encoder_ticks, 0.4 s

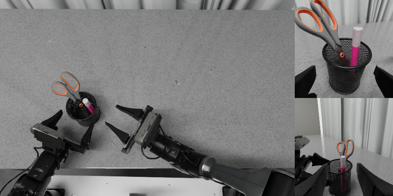R joints 60 91 -38 0 -54 -2, 225 77 158, 49 87 6, 87 -49 0, 49. L joints -24 43 -5 -1 -18 -1, 233 206 82, 89 -37 -28, -38 -92 0, 99. Camera 53 -1 835, 32 -1 -95, -1 -100 1
2734,3089,1619,2046,1438,2021,49,1780,2532,1989,2034,1841,2037,99

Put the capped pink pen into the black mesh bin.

2734,3091,1618,2048,1445,2022,50,1784,2383,1938,2027,2088,2044,100
